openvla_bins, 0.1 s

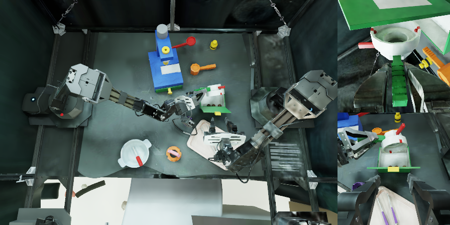R 203 30 864, 0 -62 78, 100 3 2, 45. L 148 -91 930, 83 -43 35, -40 -4 91, 16. Camera 983, 1 -27 -96

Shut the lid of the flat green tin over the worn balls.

128 128 128 128 128 128 181 128 130 127 136 127 132 0
